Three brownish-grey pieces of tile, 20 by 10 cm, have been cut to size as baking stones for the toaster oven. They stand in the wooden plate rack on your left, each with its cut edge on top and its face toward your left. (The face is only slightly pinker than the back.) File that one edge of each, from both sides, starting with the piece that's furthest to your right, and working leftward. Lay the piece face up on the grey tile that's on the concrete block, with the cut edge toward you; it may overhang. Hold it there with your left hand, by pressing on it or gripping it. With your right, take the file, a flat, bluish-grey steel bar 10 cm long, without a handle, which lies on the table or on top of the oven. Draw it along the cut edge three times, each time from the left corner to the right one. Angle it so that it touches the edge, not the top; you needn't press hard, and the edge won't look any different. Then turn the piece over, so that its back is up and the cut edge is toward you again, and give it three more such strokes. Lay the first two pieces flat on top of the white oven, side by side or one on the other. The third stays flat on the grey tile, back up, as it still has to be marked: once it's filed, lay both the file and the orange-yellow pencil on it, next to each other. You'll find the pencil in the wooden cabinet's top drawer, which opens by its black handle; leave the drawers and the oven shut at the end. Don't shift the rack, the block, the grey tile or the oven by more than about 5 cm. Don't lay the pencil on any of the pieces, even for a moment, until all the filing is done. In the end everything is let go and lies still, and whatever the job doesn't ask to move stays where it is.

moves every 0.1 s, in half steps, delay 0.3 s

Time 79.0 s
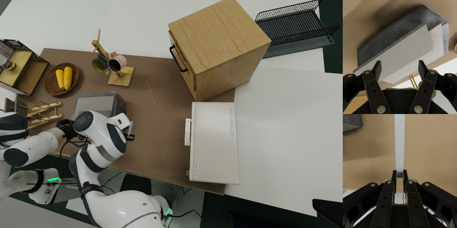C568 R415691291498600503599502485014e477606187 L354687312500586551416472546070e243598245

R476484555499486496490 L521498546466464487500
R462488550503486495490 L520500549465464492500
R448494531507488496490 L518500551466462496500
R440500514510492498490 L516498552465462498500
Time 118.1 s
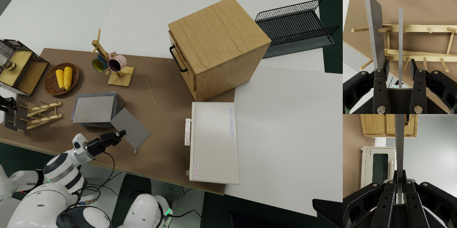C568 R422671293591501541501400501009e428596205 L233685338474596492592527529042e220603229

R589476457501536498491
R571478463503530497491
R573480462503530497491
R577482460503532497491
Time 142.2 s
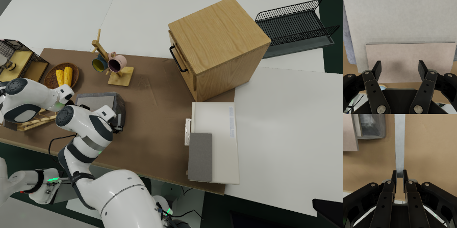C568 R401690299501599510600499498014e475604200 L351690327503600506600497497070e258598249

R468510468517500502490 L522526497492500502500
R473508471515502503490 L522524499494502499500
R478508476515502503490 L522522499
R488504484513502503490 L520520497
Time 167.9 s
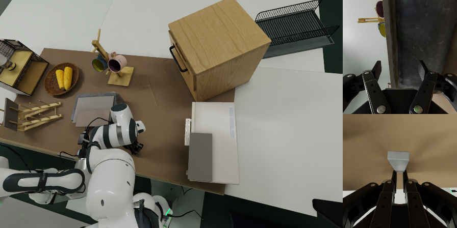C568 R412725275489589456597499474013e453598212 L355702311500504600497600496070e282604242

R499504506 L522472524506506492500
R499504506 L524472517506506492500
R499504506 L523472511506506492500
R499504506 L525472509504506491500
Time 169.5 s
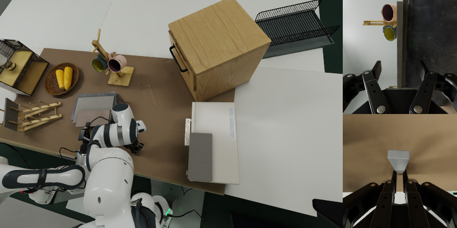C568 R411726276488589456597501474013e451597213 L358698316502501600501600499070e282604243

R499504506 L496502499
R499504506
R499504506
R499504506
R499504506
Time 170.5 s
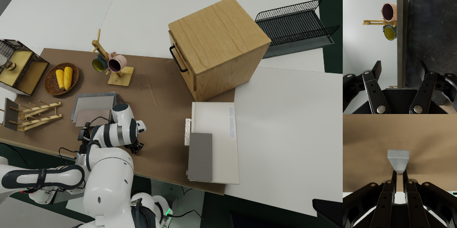C568 R411726276488589456597501474013e451597213 L357698316502501600500600499070e281604243

R501490504 L500500500500500500461
R501476504504500499500 L502500500500500500470
R500466502 L502500500500500500482
R501460498506500499500 L502498500500500500491
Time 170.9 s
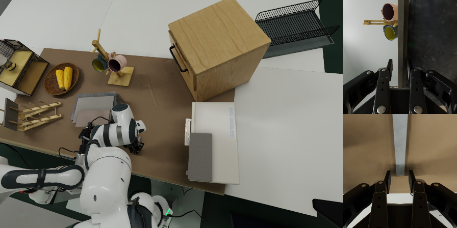C568 R411727277489589456597500474034e449597213 L357698316502501600500600499024e281604243

R503460495510502498500 L502470500500500500491
R504462491512504497500 L502442500500500500491
R505468487514504499500 L500412500500500510491
R504476483514504499500 L500392498501500522491
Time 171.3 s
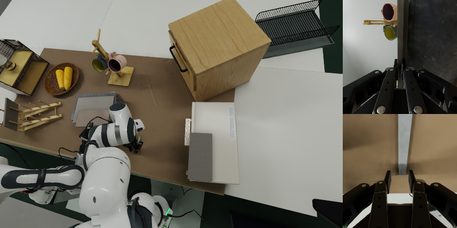C568 R411726279490591459597499476034e450597212 L357698316502501600501600499009e280604243

R504484483516504500500 L496384499499500531491
R503488485515506501500 L492408500498498527491
R501490485515506501500 L487412499499498529491
R501490487516504500500 L487414499499498533491
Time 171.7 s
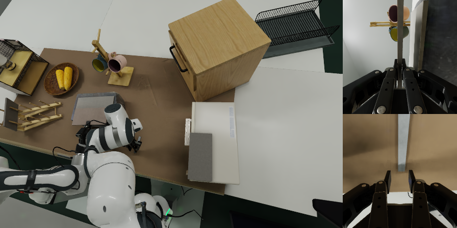C568 R411722279493593464597498476034e456598209 L359686316503499600494600501009e273601241

R504490489518504498500 L489408498498496537491
R504490491516504498500 L491428498497496530491
R504490491518504500500 L491452498498496560491
R504490491522504499500 L494476499497496595491
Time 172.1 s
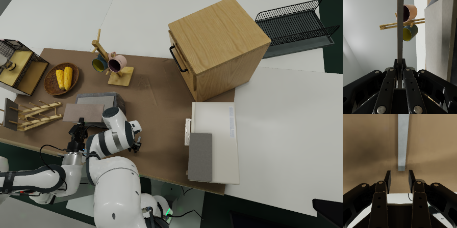C568 R411723278494595469597499476034e460598206 L358674316504499600483598502009e265599239

R504490491526506498500 L496492499500496623491
R502490489528506498500 L498500499501496637491
R502492489528506498500 L498500499500496642491
R504492489528504498500 L498498499501496646491
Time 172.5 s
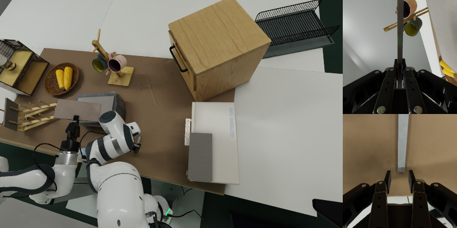C568 R411723278496597475597498477034e463599203 L358667316504499600452588502009e259598238

R504492491530504497500 L498496500501496646491
R504492493530504497500 L498496500503496645491
R504496493524506498500 L498494499503496647491
R504498493520506499500 L498494499503496647491
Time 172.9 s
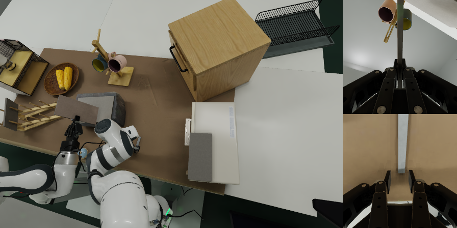C568 R411724278499599486597498476034e466600198 L357667316504500600407536503009e258598238

R505500495515506501500 L500492498503496647491
R505502497513504501500 L498492499503496647491
R506502499513504501500 L498490499503496647491
R506502499510504500500 L498490500503496647491
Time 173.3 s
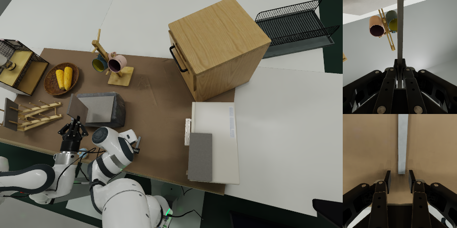C568 R411725277500600494597498476034e468601194 L358668316503500600407464503009e258598238

R508502500510504500500 L497520497504496616491
R508500500508504500500 L499548494503498585491
R509500502508506500500 L501560494503498557491
R509500502508506498500 L504578493503498549491
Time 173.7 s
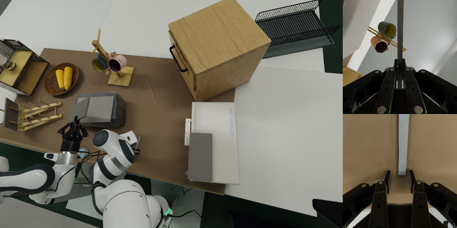C568 R410726277500600496597499476034e468601194 L358668315503500600454411502009e259598238

R509500504508506498500 L509582494504498544491
R509500504508504498500e514506489 L511574495505498540491
R509500504508504498500e516508488 L512564497507496529491
R509500502506504501500 L510550500507496521491
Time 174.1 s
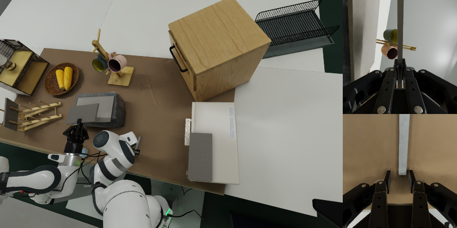C568 R410727276500600497597500476034e468601194 L356678314504502600482402502009e262598239

R504498501506504501500 L511538502509496514491
R502498501506504501500 L513528503509496510491
R500496502506504501500 L515518503510496506491
R499496502506504501500 L517512504509496502491
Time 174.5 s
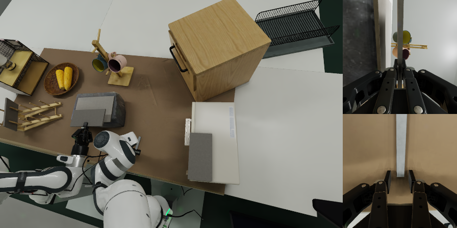C568 R411728277500600497597499476034e468601194 L356690313504503600496400504009e270600240

R498496500504504501500 L517508504509498502491
R498496499 L517506504508498500491
R497498497 L517506504508496500491
L515508505508496500491
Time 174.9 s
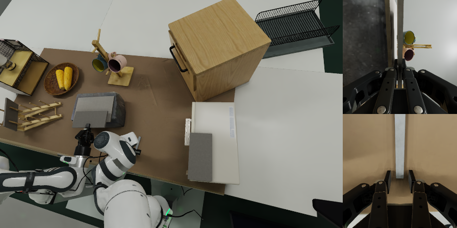C568 R412728277501600499597499475034e468601194 L355695313504503600500400504009e274601241

R500502498 L515504505508496500491
L515500505510496498491
Re509504502 L515498505508496498491
Re508504500 L515498505508498500491
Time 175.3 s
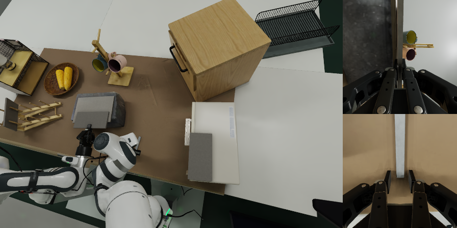C568 R411728277501600500597499474034e469601193 L356697313504503600500400503009e276602241

L515498505506498501491
L515498505506498501491
L513498505506498499491
L511496504
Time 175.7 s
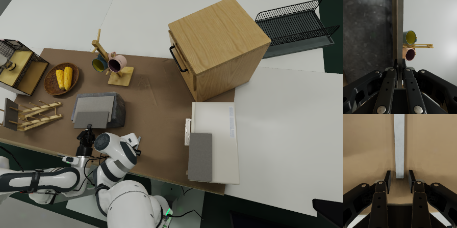C568 R412728277500600500597500474034e470601193 L356697313504502600500400502009e277603241

L507496503
L502496500
L500496500
L498496499
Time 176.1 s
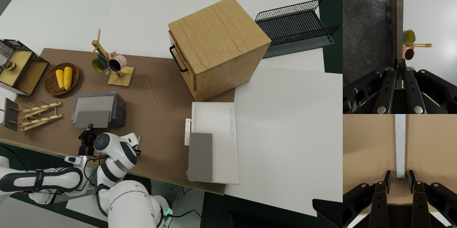C568 R411728277500600500597500474034e470602193 L358698314503500600500400500009e280604242

L496496499
L496496499
L496496499
L496496499
L496496499
L496496499
L496496499
R502498500500500500466 L496498499500500500540
R502498500500500500466 L496498499500500502540
R502498500500500500467 L496500499500500502540
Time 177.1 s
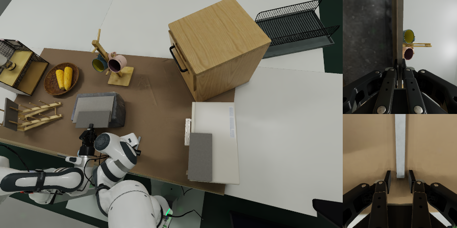C568 R411728277500600500597500474034e470602194 L358697314503500600499400500009e281604242

R502498500500500500483 L496502499499500502540
R500498500500500500487 L496506499499500502538
R500498500500500500487 L498508499499500502526
R500484500500500500487 L497506470494500499513
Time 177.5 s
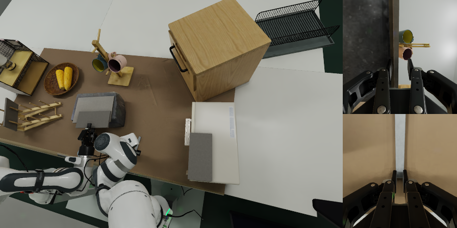C568 R411728277500600500597500474014e470602193 L358696314503499600499400499038e280604242

R500470502 L498502439491500496500
R499464502 L498502429490498494500
R497452503 L497492441480498484500
R496446501 L493482463471496474500
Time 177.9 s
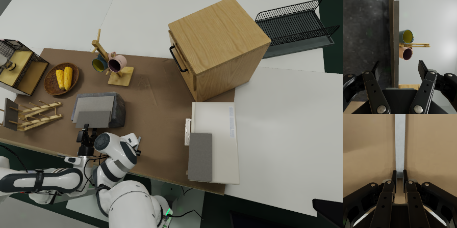C568 R412728277500600499597500474014e471602193 L358696312503499600499400499070e280603241

R496440499 L491478486461494466500
R496438499e532522470 L491476498456492461500
R495436497e530522470 L491476506454490459500
R495436497 L490478509454488459500
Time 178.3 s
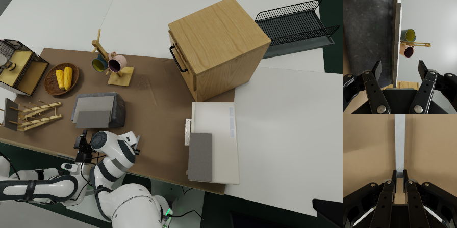C568 R412722277501600499597499474014e475604190 L358695304504507600492401507070e275602239

R493436496 L492482508454486461500
R490436494 L494486508454484461500
R489436496 L496488509455482463500
R489436496 L500490510455480463500
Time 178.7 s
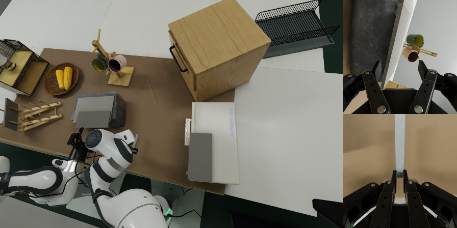C568 R413713277501600500597499474014e480607187 L358690304502526597474407526070e262598238

R490438502499498502490 L505490513457480465500
R491438506 L509488514457478465500
R491444516499494502490 L512490518457478467500
R491446523498492500490 L513490520458476469500
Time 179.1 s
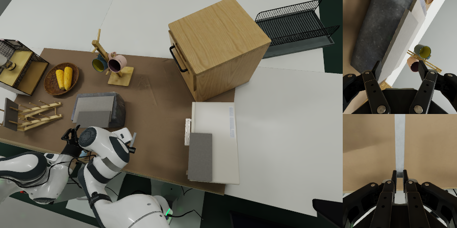C568 R413704278501600501597499474014e483610184 L356688306500546589455421541070e252597238

R491454533496488501490 L513490522458476471500
R491462541496486501490 L514490524456476471500
R493472549496484501490 L514492525457474473500
R494482555494484499490 L515492529459474473500
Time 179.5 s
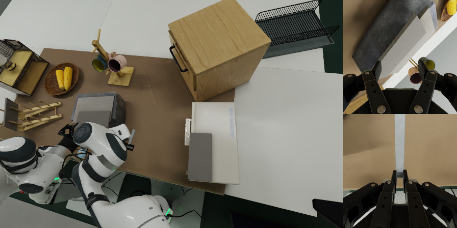C568 R414695281500600502597500474014e484611184 L354687308499565576435441549070e246597239

R495486559494482499490 L515494531459472475500
R496488561494482499490 L516494533460472477500
R494488563496482499490 L516496533460472478500
R495486565496484499490 L517496537462470478500
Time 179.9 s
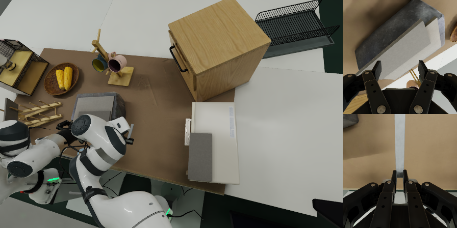C568 R415692286500600502598501479014e483609187 L354687311499578563423459549070e244597240

R489486566498482499490 L519498539462468480500
R485488567498482499490 L522500540461466484500
R470492558502482500490 L522502542462466488500
R456496551508482498490 L521502544463464490500
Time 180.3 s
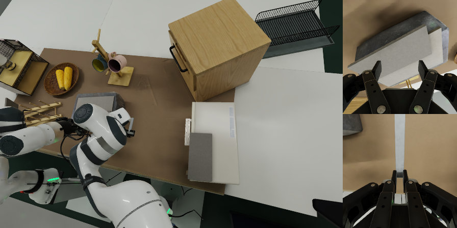C568 R416690294500600502599500485014e480607192 L352686314500589545412478543070e244597242

R444502532512484499490 L519502545462462495500
R436508515515486501490 L516500543462462496500
R436510498515490501490 L517502545461462501500
R439514485516492500490 L517506545462462503500
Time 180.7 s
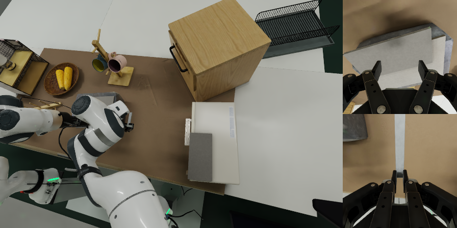C568 R414688301501600503600500491014e476604197 L352687317502596527405494529070e247597245

R441518477516496500490 L520524541470470503500
R442520472516498500490 L521544536479478505500
R444520470517498502490 L520550526487488505500
R447518467517498502490 L519548518493494504500
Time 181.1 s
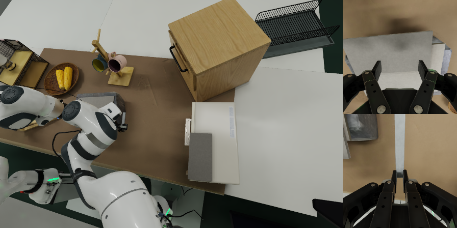C568 R407689300501600508600499495014e474604198 L351688321502600507401501511070e253598248

R449518467517498502490 L519536518
R449518467517498504490 L519526520
R454518470517498504490 L519520520
R459516473515498503490 L517518521
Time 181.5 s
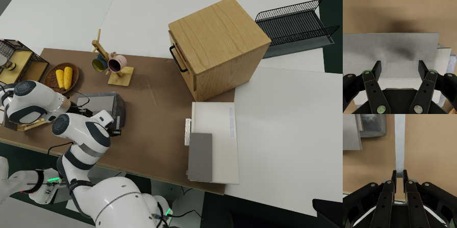C568 R399691295502599514600498496014e474603196 L351694322499600500400499505070e259599250

R465516475513498503490 L517518521
R474512485511498504490 L517516519
R479512488509498504490 L515516519
R481510490509498504490 L514516517
